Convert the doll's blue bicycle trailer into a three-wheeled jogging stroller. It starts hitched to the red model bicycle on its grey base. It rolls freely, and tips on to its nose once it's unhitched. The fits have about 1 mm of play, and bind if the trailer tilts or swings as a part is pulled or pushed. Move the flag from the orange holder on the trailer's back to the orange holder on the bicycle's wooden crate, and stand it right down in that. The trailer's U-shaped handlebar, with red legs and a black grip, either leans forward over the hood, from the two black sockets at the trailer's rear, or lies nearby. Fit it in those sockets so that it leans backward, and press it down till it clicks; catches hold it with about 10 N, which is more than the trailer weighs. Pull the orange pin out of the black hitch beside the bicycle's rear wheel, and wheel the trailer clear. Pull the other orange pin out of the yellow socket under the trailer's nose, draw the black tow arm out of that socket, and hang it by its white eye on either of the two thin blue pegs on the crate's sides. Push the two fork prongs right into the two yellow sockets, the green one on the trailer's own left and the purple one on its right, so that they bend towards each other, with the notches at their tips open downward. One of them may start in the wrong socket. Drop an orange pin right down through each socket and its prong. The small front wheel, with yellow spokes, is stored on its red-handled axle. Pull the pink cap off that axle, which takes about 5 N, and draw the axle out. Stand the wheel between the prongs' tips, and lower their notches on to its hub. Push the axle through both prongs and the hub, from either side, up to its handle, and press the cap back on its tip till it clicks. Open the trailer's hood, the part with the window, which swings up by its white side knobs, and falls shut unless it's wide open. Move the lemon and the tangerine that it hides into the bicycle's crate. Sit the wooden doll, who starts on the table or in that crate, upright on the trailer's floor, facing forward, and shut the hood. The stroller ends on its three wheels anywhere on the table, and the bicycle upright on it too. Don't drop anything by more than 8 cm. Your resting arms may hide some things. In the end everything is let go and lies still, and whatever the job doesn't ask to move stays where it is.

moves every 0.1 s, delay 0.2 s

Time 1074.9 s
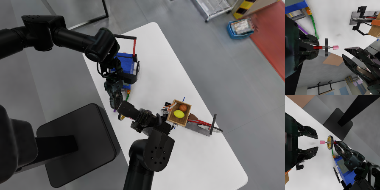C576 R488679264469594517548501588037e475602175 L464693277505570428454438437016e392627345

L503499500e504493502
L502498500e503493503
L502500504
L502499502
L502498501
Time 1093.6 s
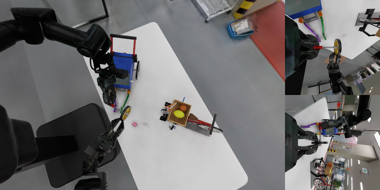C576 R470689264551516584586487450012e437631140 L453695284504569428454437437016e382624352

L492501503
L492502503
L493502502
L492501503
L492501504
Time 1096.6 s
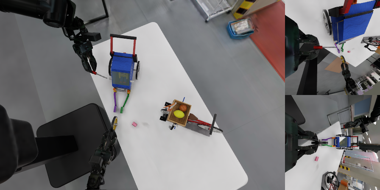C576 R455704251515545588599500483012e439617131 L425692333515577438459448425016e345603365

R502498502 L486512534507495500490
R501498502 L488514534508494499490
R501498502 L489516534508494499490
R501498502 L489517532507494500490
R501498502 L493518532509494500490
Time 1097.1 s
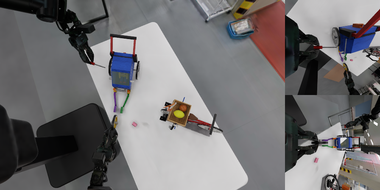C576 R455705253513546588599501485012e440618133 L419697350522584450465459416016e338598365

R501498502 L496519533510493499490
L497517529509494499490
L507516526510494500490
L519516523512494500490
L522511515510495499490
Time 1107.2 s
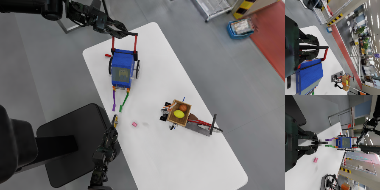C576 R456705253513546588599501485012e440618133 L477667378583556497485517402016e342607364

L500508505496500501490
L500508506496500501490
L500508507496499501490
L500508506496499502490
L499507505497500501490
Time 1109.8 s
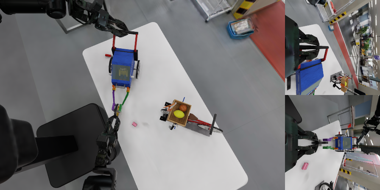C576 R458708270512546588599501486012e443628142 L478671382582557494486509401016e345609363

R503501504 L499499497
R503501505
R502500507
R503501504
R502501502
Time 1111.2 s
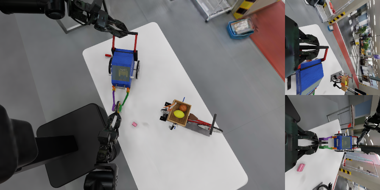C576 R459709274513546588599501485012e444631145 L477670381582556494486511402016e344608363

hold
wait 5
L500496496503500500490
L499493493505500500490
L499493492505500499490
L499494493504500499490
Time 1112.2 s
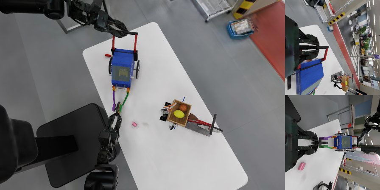C576 R460709273513546588599501485012e444630145 L477669380582556495486512402016e343608363

L499495493504500499490
L500496493504500499490
L500496493504500499490
L500496493505500500490
L500497496
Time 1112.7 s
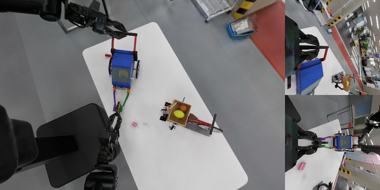C576 R460709273513546588599501485012e444630145 L477666376583555500486521403016e341605364

hold
hold
hold
L500500501500500499521
L500500501500500499521
L500500501500500500518
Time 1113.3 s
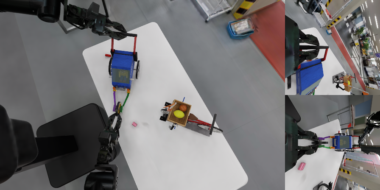C576 R460709273513546588599501485012e444630145 L476665375583555502486524404017e340604364

L501497501500500500508
L502496501
L503495501
L503495501
L503496501
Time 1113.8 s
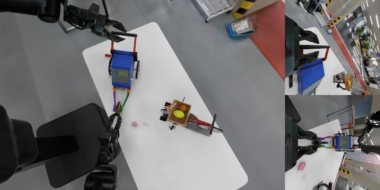C576 R460709273513546588599501485012e444630145 L476667375583556502486524404036e340603364

L486485501
L469475499
L458470503498500501500
L454472501495500503500
L456483504495500503500
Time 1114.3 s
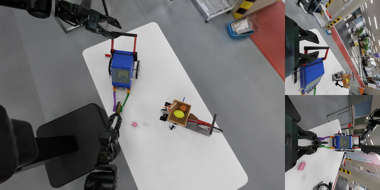C576 R460709273513546588599501485012e444630145 L468659375583555501486522403036e334593364

L460493502495501503500
L461500502494500504500
L476499502497499502500
L481510502498499501500
L478521500496500501500
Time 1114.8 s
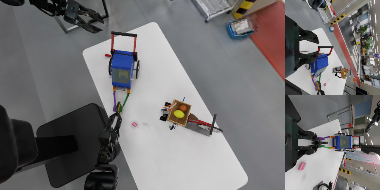C576 R460709273513546588599501485012e444630145 L448652376581559495485512402036e325569358

L474526502495500503500
L481531503497500502500
L489535502
L492540500498499501500
L495526500
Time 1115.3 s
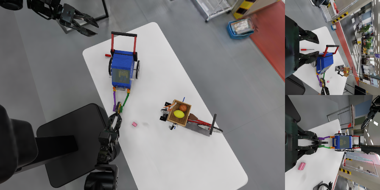C576 R460709273513546588599501485012e444630145 L439662377580559492485507401036e324569358

L495524500
L495530501
L492539500498500501500
L494526500
L495525501
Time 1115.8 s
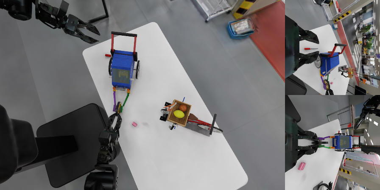C576 R460709273513546588599501485012e444630145 L437677377580560491485505401036e326578361

L495531501499500500500
L492539499
L494525499
L494525500499499501500
L495530501
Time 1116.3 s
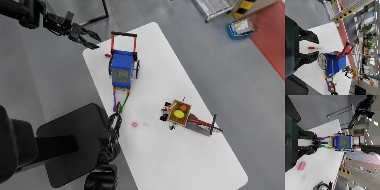C576 R460709273513546588599501485012e444630145 L434692377579560490485503401036e328590362

L493536499498500501500
L494525500
L495520501
L496519500
L496519498
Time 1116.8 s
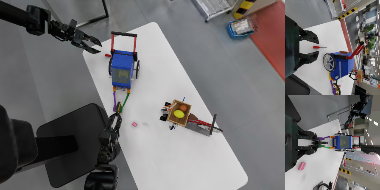C576 R460709273513546588599501485012e444630145 L432705378579561489485502401036e330599362

L497515499
L498512499
L498511499
L498509499499500501500
L498508499
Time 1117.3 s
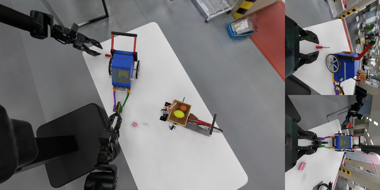C576 R460709273513546588599501485012e444630145 L430712378579561489485501401036e332605361

L498508500
L499508500
L499506499
L499502499
hold
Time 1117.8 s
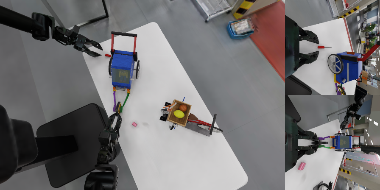C576 R460709273513546588599501485012e444630145 L430715378578561489485501401036e332608361

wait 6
L507506499
L512510499
L515508498
L511502501
L509502501
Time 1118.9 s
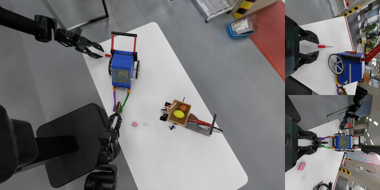C576 R460709273513546588599501485012e444630145 L431719377578562488485500401036e334611360

L509503501
L509503500
L509503501
L509503501
L509502501
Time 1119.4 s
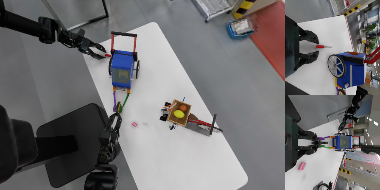C576 R460709273513546588599501485012e444630145 L435722377578562488485500401036e336615359

L508501501
L506500501
L504499501
L503498501
L502498501
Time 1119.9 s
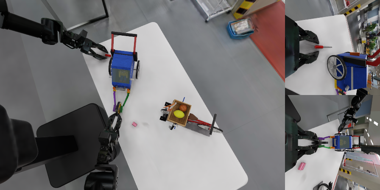C576 R460709273513546588599501485012e444630145 L437723377578562488485500401036e337617359

L502498500
L503498500
L503498501
L502498501
L502498501
L503498501
L503498500
L502498501
L502498501
L502498500
L503498500
L503498501
L502498501
L502498501
L502498501
L502498500
L502498501
L502498501
L502498500
L502499500
L502499501
L502499501
L502499501
L502498500
L502498500
hold
L501499500500501500464
L501499500500501500464
L501500501500500500474
L501500501500500500486
L501500501500500500486
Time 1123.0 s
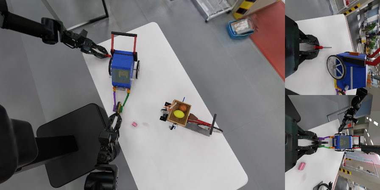C576 R460709273513546588599501485012e444630145 L437723377578562488484500401015e337617359

L500500501500500500486
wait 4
L498482499
L495465497
L482472492
L471489484
L462501480
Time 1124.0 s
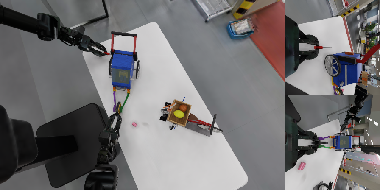C576 R460709273513546588599501485012e444630145 L436714377578561488485501401015e334610361

L473502486
L475501486
L472498482
L465500479
L474501484
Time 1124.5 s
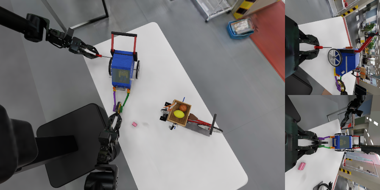C576 R460709273513546588599501485012e444630145 L423712370579561488484501401015e329601361

L479501480
L479499474
L475500467499500500490
L482501478
L487502475
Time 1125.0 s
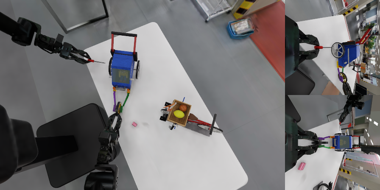C576 R460709273513546588599501485012e444630145 L412711360579561488484501401015e327596361

L490500470
L488500461
L491500474
L492500474498499500490
L493500469
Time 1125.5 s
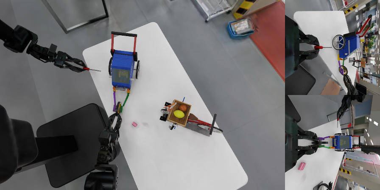C576 R460709273513546588599501485012e444630145 L406711346579561488484501401015e325595361

L492501460
L494501473
L494501473499500500490
L494501467
L493500459
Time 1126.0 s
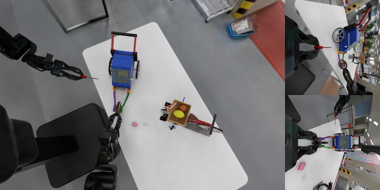C576 R460709273513546588599501485012e444630145 L404711332579560489485501401015e325596360

L494500473
L495500473499500499490
L495500467
L494500459
L496500472
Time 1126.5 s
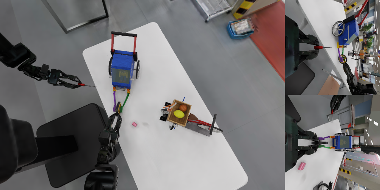C576 R460709273513546588599501485012e444630145 L401711318580559489485502401015e324601359

L503500474
L510500470499499500490
L515497463
L511497476
L519497482499500498490e496514493
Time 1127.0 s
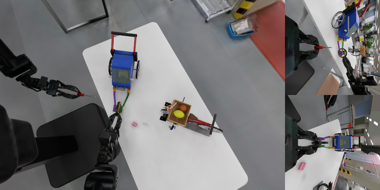C576 R460709273513546588599501485012e444630145 L402712302580559489485501401015e324608357

L527499483e498519491
L532496478
L521497485
L522496490
L521499491
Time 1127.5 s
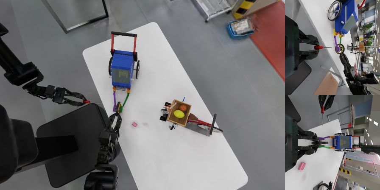C576 R460709273513546588599501485012e444630145 L413712292580559488485500401015e324617354

L523496490
L519497492
L515498494500499498490
L511498495
L508501498
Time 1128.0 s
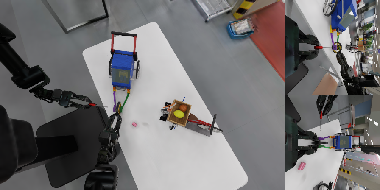C576 R460709273513546588599501485012e444630145 L422712288581558488485500401015e326624351

L508502500
L508502500
L508502499
L508502499
L506502499
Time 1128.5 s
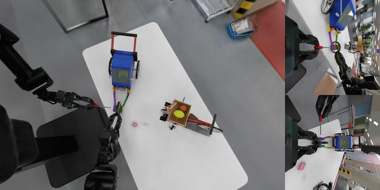C576 R460709273513546588599501485012e444630145 L426712287581557489486501401015e327627350

L503501499
hold
hold
hold
L502502501
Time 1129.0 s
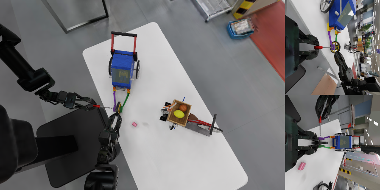C576 R460709273513546588599501485012e444630145 L428713286581557489486501401015e328628349

L503503501500500499490
L502502501
hold
hold
hold
hold
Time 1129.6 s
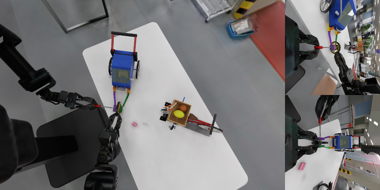C576 R460709273513546588599501485012e444630145 L428714287582557489486501401015e328629349

hold
L502500499
L505500499
L507500499
L508500500
L508500500
L508500500
L509499500
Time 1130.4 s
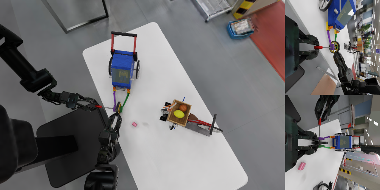C576 R460709273513546588599501485012e444630145 L431714286582556489486501401015e329630348

L509499500
L507500500
L507500500
L507500500
L507500500
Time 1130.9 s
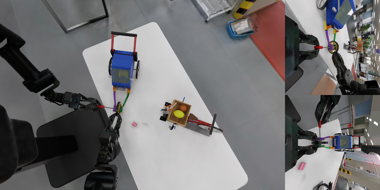C576 R460709273513546588599501485012e444630145 L434714285582556489486501401015e331632348

L507500500
L508500500
L508499500
R498500501 L500500500
L500500500
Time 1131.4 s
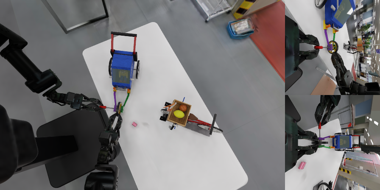C576 R461709273513546588599500485012e444630145 L437714285582557489486501401015e332634347

hold
hold
hold
L502499500
L502498500
L503498500
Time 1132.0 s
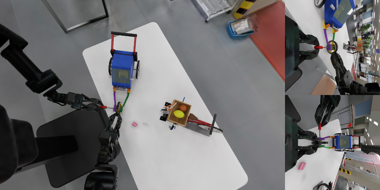C576 R460709273513546588599501485012e444630145 L438714285582556489486501401015e333634347

L503497500500499500490
L502498499
L502499498
L502500499
L501500501
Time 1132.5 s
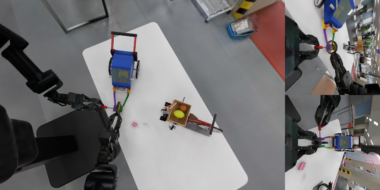C576 R460709273513546588599501485012e444630145 L438714285582557490487501401015e333634347

L502499501
L502499502
L503498501
L503498500
L505498499
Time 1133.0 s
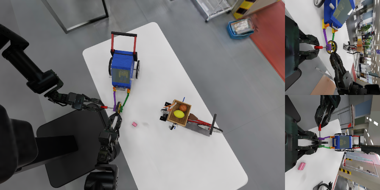C576 R460709273513546588599501485012e444630145 L439714285582557490487501401015e333635346

L507498499
L506498500
L507498500
L508498499
L508498499
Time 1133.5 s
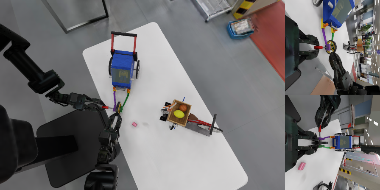C576 R460709273513546588599501485012e444630145 L441714284582557490487501401015e334636346

L508499500
L509499500
L508499500
L507499500
L508499499
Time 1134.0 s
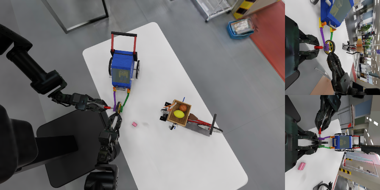C576 R460709273513546588599501485012e444630145 L444714284582557490487501401015e336637345

L507499500
L507499500
L508499499
L507499500
L507499500
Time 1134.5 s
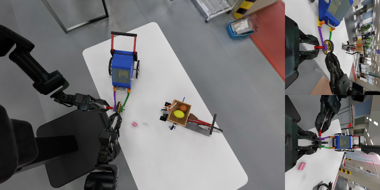C576 R460709273513546588599501485012e444630145 L447714284582557490487501401015e338639345

L508499499
L507499500
L504499500
L502499500
hold
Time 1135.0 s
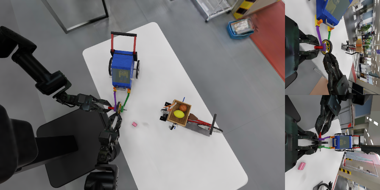C576 R460709273513546588599501485012e444630145 L450714283582557490487501401015e340640344

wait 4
R499500500500500500527
R499500500500500500527
R499500500500500500523
R500501500499500500510
hold
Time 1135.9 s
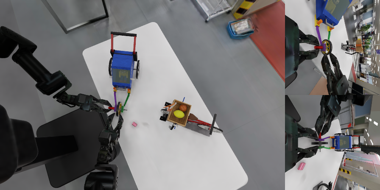C576 R460708273513546588599501485032e444630145 L450714283582557490487501401015e340640344

hold
R502500500
R502500500
R501493486499499499500
R500487473498498499500
R500490476
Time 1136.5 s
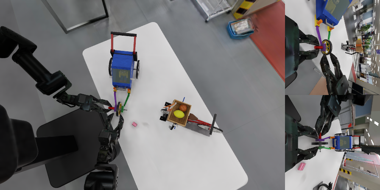C576 R460708273513547588599501486037e445629144 L450714283582557490487501401015e340640344

R505496487495492498500
R510500490491486497500
R521499493491486494500
R521500496491486494500
R520502496490486494500
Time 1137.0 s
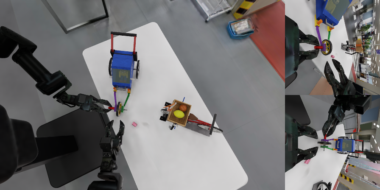C576 R461706263501555583600497500037e447621140 L450714283582557490487501401015e340640344

R522501498490486494500
R521502498490486495500
R521502498490486495500
R520503498490486495500
R520503498491485495500
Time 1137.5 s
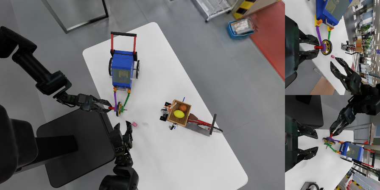C576 R469708261485570570596492528037e454618146 L450714283582557490487501401015e340640344

R519503497490485495500
R519503497490486495500
R519503498490486495500e512502523
R519504497490486495500e511502524
R512501500495492497500
